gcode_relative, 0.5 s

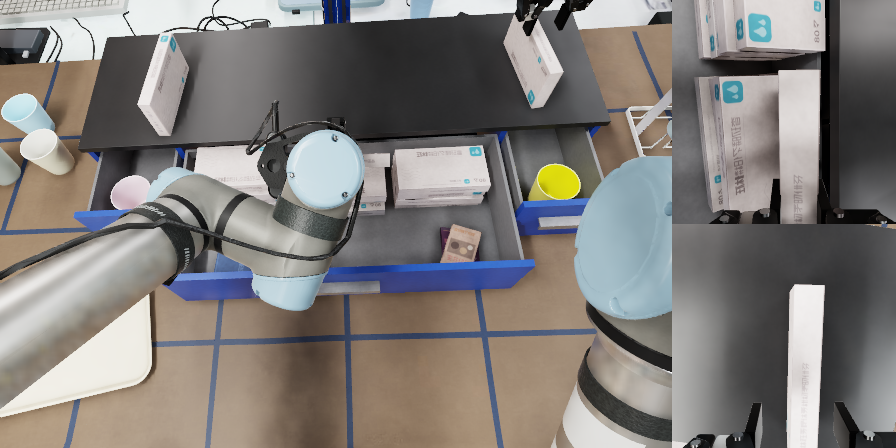R 769 -354 269, 0 -1 -100, 15 -99 1, 50. L 574 -2 189, 56 -1 -83, 83 -3 56, 22. Camera 177 -20 808, 41 4 -91, -2 -100 -5

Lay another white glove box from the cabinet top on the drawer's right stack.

T1 G91 G1 X2.9 Y-2.5 Z0.8 A0.4 B0.4 C-0.8 S49.8
T2 G91 G1 X1.9 Y-0.4 Z-3.6 A-0.1 B-0.4 C0.9 S9.9
